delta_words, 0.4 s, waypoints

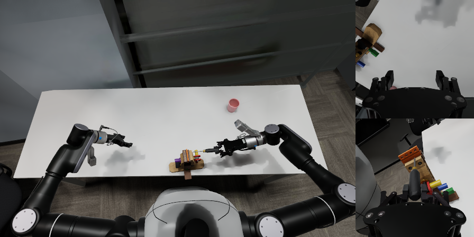R 164 908 267, -95 26 -18, -3 47 88, 18. L -282 954 330, 55 82 17, -69 32 65, 65. Camera 1159, -2 90 43, 100 2 0

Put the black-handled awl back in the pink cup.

R right 38 up 28 away 69 tipaway 17 tipright 21 close 18 L right 0 tipaway 0 open 1
